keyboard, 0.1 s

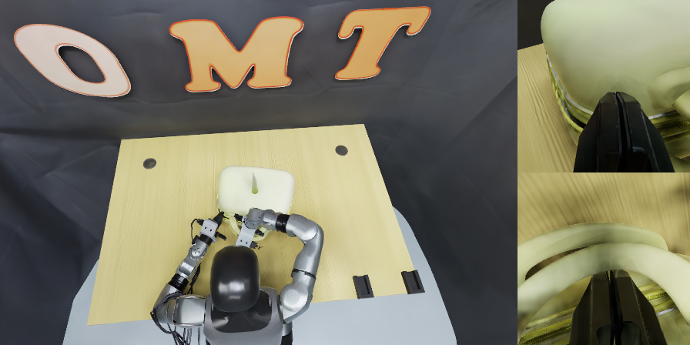R -43 1066 371, -24 97 7, -91 -25 33, 0. L -131 1041 424, 44 9 89, 88 12 -45, 0. Camera 1156, 1 86 51, 100 -1 0

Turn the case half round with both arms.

R> d3 s1 L> d6 w2 e1
